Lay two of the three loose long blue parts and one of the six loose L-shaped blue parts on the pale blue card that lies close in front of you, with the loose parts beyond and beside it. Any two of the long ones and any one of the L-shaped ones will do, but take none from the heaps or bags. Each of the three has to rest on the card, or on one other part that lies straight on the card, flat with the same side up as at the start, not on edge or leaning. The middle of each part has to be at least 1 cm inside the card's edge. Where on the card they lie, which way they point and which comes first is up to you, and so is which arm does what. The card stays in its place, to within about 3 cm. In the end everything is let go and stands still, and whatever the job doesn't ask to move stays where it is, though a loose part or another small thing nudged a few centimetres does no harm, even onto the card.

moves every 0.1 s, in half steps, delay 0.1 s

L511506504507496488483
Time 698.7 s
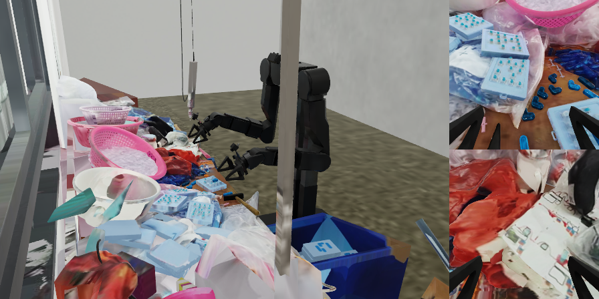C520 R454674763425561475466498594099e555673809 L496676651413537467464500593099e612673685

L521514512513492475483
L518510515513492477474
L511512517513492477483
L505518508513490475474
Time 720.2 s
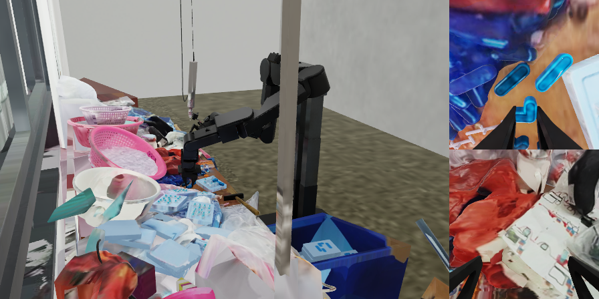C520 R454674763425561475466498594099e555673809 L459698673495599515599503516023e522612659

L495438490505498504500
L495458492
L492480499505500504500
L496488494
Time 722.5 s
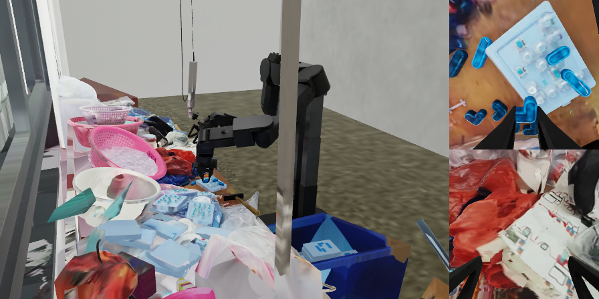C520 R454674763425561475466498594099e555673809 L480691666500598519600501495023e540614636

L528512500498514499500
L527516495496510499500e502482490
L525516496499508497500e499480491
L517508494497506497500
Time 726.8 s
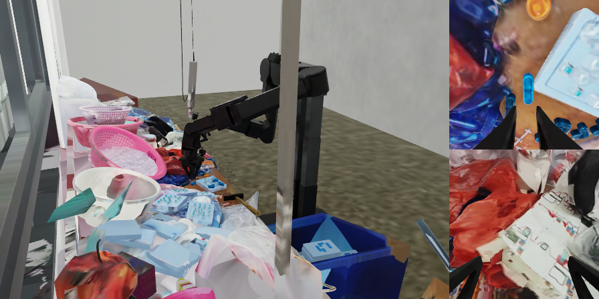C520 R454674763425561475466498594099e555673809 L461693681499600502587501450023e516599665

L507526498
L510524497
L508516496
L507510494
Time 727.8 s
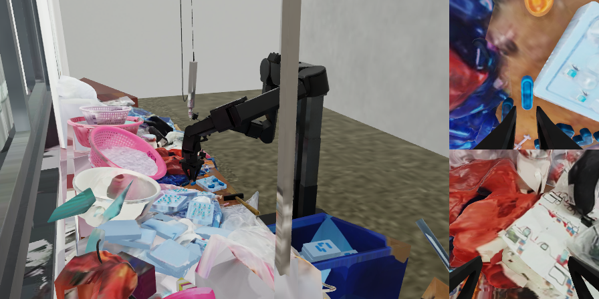C520 R454674763425561475466498594099e555673809 L462697681500600502586501450023e516600666

hold
hold
hold
hold
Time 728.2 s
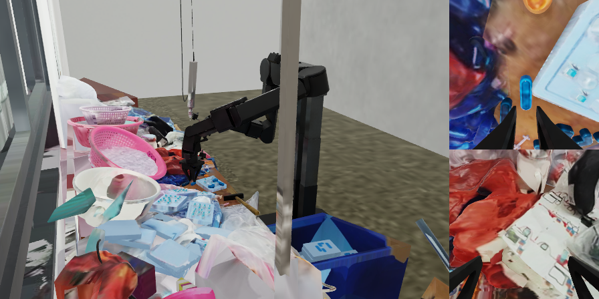C520 R454674763425561475466498594099e555673809 L462697681500600501587500450023e516601666

L502508501
L502514501
L503514499
L503514499
L499512497
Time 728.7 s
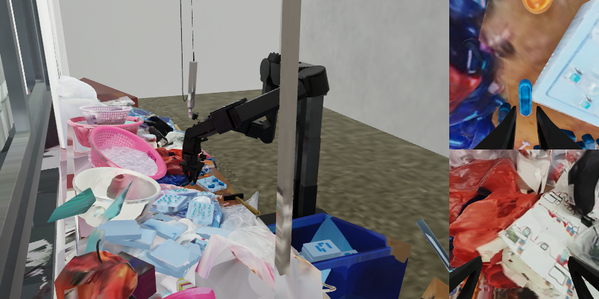C520 R454674763425561475466498594099e555673809 L462699681500600501586501450023e516602667

L501512498
L500512500
L498512499
L498508499
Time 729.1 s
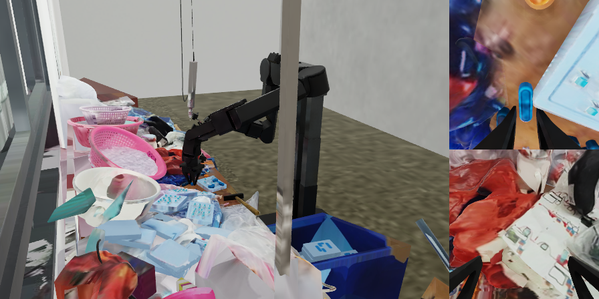C520 R454674763425561475466498594099e555673809 L462701681500600502586500450023e515603669

L501504498
L502504501
L502504501
L504506501
L503504499
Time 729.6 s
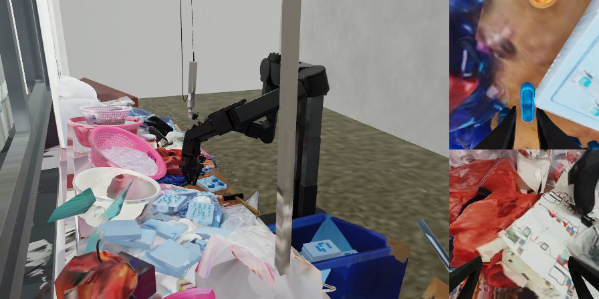C520 R454674763425561475466498594099e555673809 L462701681500600501586500450023e515604669

L504504501
L504504501
L504504501
L504504500
L504504500
L504504500
L503504499
L503504499502498501495
L504502500502500501495
L504504500502500501491
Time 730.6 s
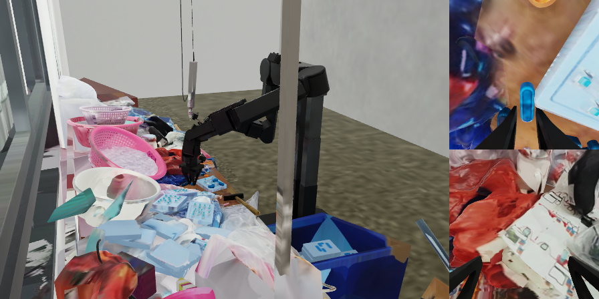C520 R454674763425561475466498594099e555673809 L462701680500600500586500450019e515604669

L504504501503500499491
L504502501503498499493
L502500501502498501495
L501480498502500501495
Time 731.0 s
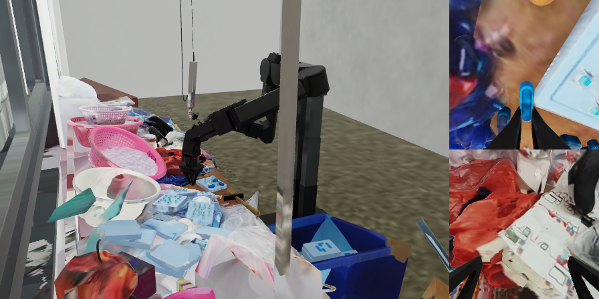C520 R454674763425561475466498594099e555673809 L462701680500600500586500450010e515603669

L498462493503500499495
L497442497504498500506
L489426490
L488444491
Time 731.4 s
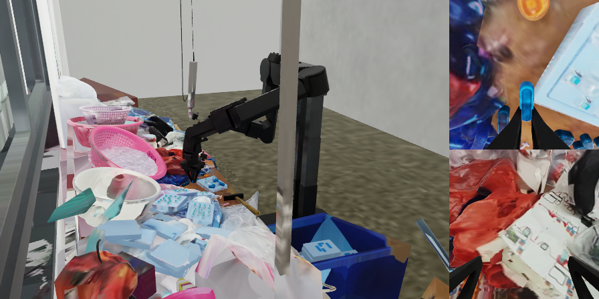C520 R454674763425561475466498594099e555673809 L463695681501600500586499449010e515601667

L494472493
L500488496
L500490496
L500490494
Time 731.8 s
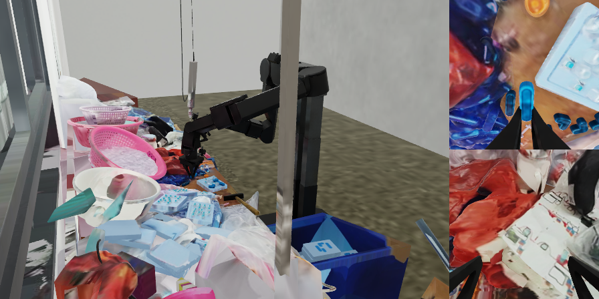C520 R454674763425561475466498594099e555673809 L461692681500600500586501448010e516597665

L500490494
L500492494
L500496496
L498496499
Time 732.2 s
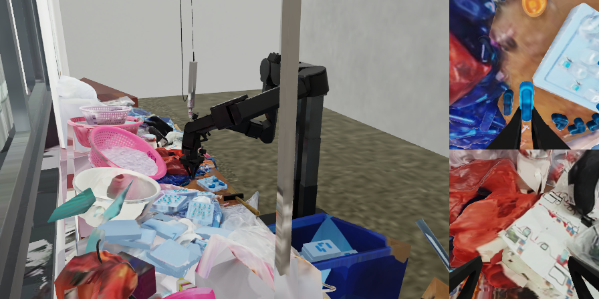C520 R454674763425561475466498594099e555673809 L462692680500600501586501450010e516597664

L497496501
L498496499
L498496499
L498496499
L499498497
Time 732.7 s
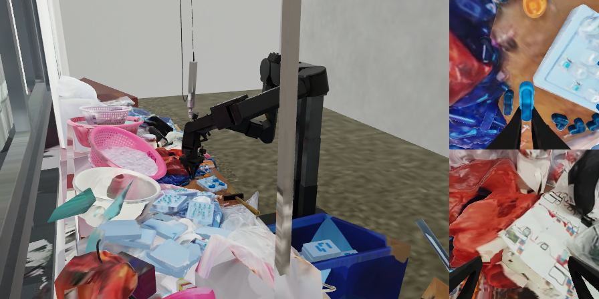C520 R454674763425561475466498594099e555673809 L462692680500600502586501450010e516597663

hold
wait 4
L524498498500494500500
L544496497500488500500
L544500497503492499500
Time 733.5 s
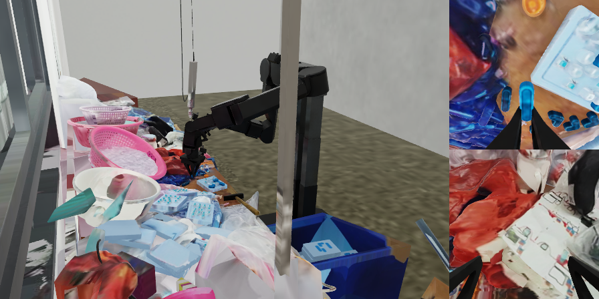C520 R454674763425561475466498594099e555673809 L464689679498600499589502454010e518598659

L538520506505494498500
L534530517505494498500
L532528512503494497500
L526524503501494496500
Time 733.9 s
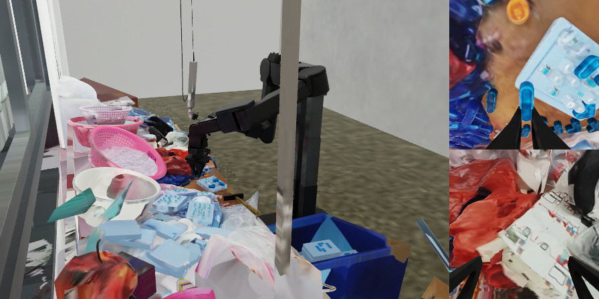C520 R454674763425561475466498594099e555673809 L470692679498600501591502459010e523601652

L519516501
L511518504
L509522505e495502507
L508526501e494502511
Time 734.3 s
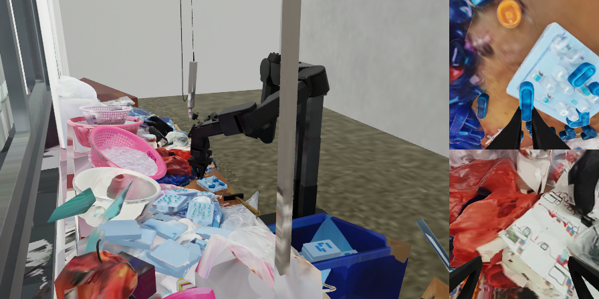C520 R454674763425561475466498594099e555673809 L472694680498600503592503461010e524603651

L508524496
L503516499
L501510503
L502508505
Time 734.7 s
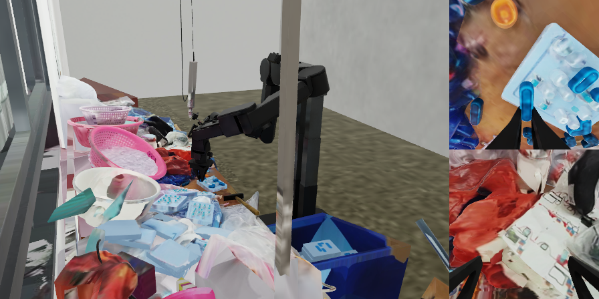C520 R454674763425561475466498594099e555673809 L473696678499600502592501462010e524603651

L500508504
L502508505
L500510504
L502508507
L502506507
L503506503
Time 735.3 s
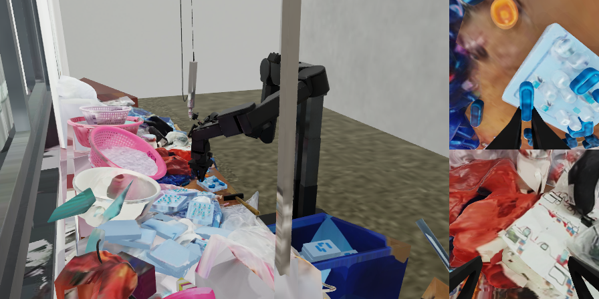C520 R454674763425561475466498594099e555673809 L472696679500600502592501461010e523603652

L502502501500500500521
L500498500500500500521
L501498503502500501513
hold
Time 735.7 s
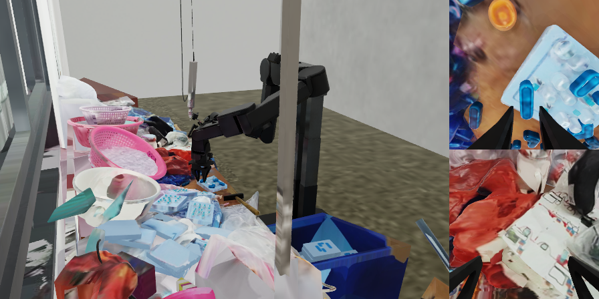C520 R454674763425561475466498594099e555673809 L473697679500600501592501461030e523604652

hold
hold
L498474495
L495452490
L508418490
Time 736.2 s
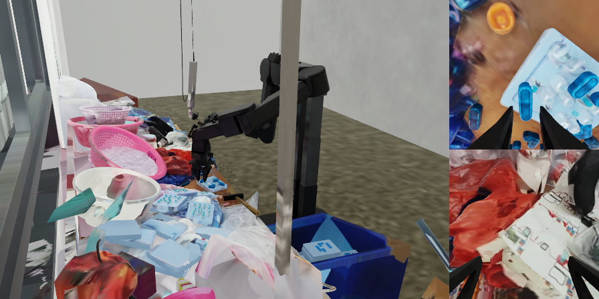C520 R454674763425561475466498594099e555673809 L474695680502600502591499460030e525602650

L516388485
L510424489
L500470496e507476486
L496492499e497486501
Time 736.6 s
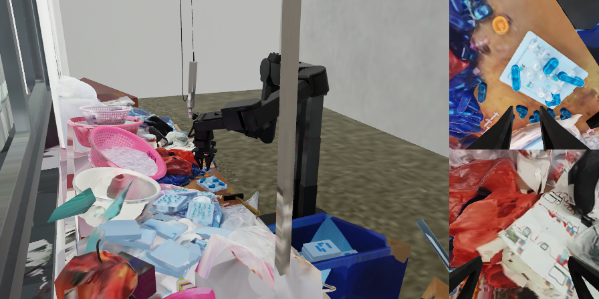C520 R454674763425561475466498594099e555673809 L476682678499600502592502461030e528597643

L502494494
L493490495
L495490496
L495492496
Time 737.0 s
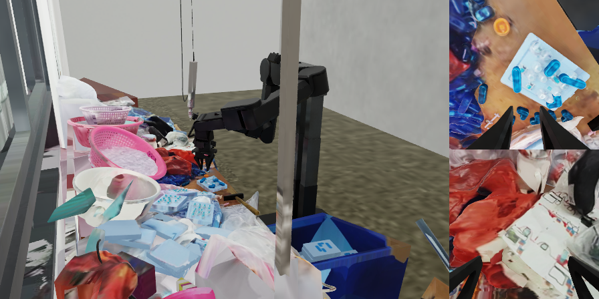C520 R454674763425561475466498594099e555673809 L476682678500600502592501461030e528597643

L498496499
hold
hold
hold
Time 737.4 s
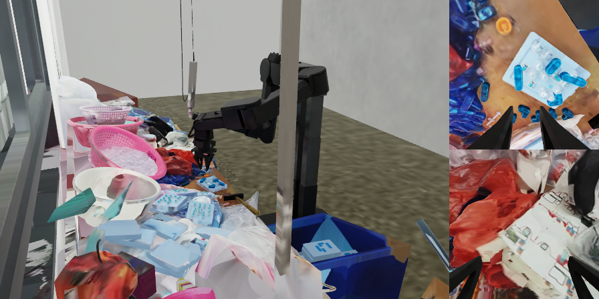C520 R454674763425561475466498594099e555673809 L476681678499600502592502461030e528596643

hold
hold
hold
hold
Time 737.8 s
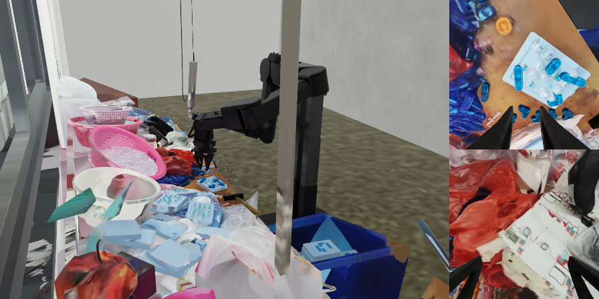C520 R454674763425561475466498594099e555673809 L476681678499600502592502461030e528596643

hold
hold
hold
hold
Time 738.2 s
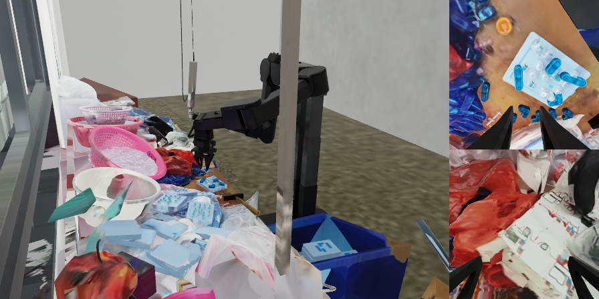C520 R454674763425561475466498594099e555673809 L476681678499600502592502461030e528596643

hold
hold
hold
hold
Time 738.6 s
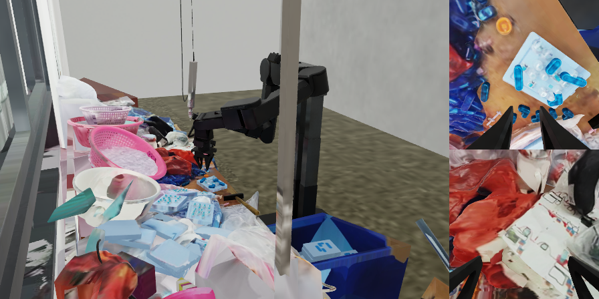C520 R454674763425561475466498594099e555673809 L476681678499600502592502461030e528596643

done
